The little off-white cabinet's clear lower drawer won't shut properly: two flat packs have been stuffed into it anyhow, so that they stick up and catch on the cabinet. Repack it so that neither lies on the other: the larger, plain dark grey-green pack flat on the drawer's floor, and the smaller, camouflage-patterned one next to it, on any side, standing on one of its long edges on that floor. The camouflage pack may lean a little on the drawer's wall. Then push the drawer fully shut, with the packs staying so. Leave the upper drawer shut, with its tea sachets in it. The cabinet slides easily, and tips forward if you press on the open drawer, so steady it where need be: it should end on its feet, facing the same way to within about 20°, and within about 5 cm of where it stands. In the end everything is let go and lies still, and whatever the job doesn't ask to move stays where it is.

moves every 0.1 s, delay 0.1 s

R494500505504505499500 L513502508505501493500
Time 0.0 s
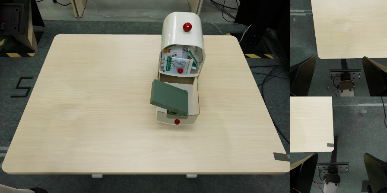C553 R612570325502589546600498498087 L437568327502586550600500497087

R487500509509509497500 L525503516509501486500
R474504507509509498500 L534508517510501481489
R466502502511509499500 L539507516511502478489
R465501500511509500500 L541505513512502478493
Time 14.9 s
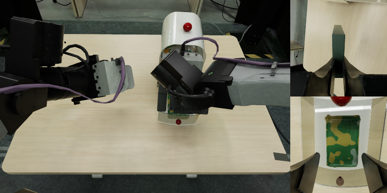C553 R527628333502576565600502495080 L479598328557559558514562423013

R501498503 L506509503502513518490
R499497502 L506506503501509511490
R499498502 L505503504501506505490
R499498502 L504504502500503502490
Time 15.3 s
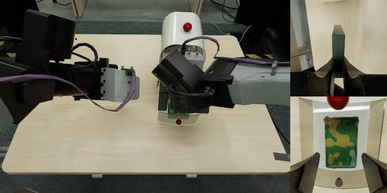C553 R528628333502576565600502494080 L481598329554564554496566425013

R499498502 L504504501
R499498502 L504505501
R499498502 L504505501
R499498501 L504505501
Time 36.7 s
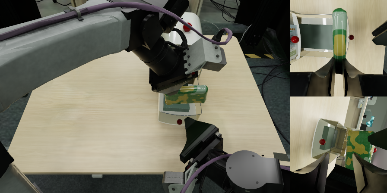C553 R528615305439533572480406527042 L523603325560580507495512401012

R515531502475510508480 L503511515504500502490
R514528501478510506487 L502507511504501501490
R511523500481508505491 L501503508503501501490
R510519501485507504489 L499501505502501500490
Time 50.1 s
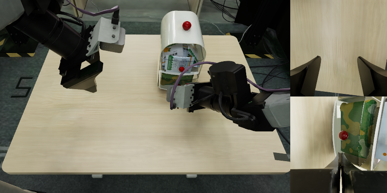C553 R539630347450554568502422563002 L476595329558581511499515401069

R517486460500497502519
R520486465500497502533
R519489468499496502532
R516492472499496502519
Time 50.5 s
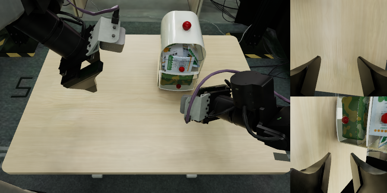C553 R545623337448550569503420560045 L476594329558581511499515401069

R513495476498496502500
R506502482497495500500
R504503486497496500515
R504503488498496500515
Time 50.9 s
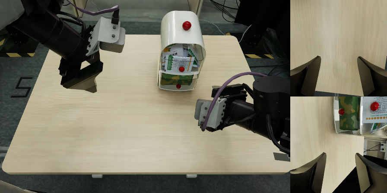C553 R550618331446546570505419558055 L476594329558581511499514401069

R505501488499496501510
R504499489499496501500
R502500491499496501500
R500503492499496500500
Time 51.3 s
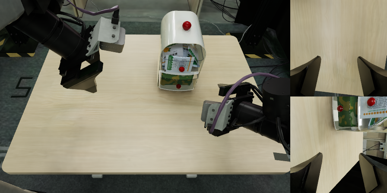C553 R552616329446545571507418557069 L476595329558581511499514401069

R498504495499497500500
R496502497500498500500
R495499499500498501500
R495500499
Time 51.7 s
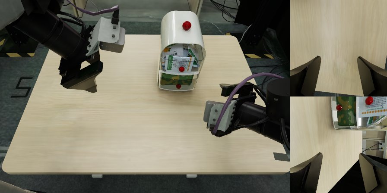C553 R553615329445544571507418556069 L476595329558581511499514401069

R494500499
R494500499
R494500499
R494500499
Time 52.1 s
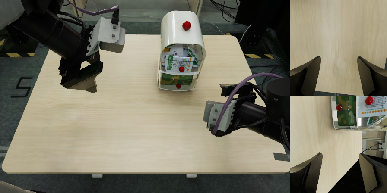C553 R553615329445544571507418556069 L476594329558581511499514401069

R494500499
R494500499
R495500499
R495500499
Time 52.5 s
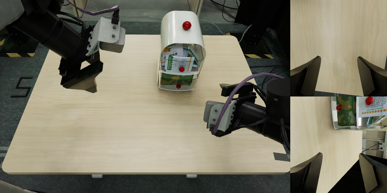C553 R553615329445544571507418556069 L476594329558581511499514401069

R496499500
R496499500
R496500500
R495499500
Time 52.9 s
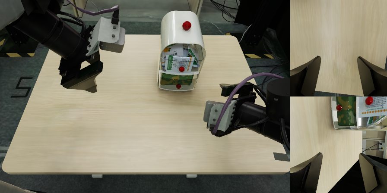C553 R553615329445544571507418556069 L476594329558581511499514401069

R496499500
R496500500
R496500500
R495499500
R496499500
R496499500
R496500500
R495499499
R495499499
R496499500
R496499500
R496499500
R496499500
R496499500
R496499500
R496499500
R496499500
R496499500
R496500500
R497500500
R496499500
R496499500
done
